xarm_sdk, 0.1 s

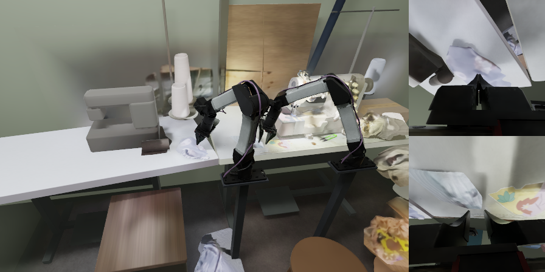R 226 104 33, 11 22 -97, -22 -94 -24, 36. L 244 453 52, 31 19 -93, -56 -75 -34, 0. Camera -737 562 767, 82 -12 -57, -15 -99 -1
right.set_servo_cartesian([226.4, 103.8, 33.4, -165.8, -3.3, -14.0])
right.set_gripper_position(352)
left.set_servo_cartesian([244.1, 452.9, 52.1, -159.9, -7.5, -39.4])
left.set_gripper_position(0)

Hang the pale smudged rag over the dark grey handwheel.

right.set_servo_cartesian([233.3, 102.8, 18.4, -165.8, -5.3, -15.7])
left.set_servo_cartesian([252.2, 455.7, 40.4, -156.7, -7.2, -42.4])
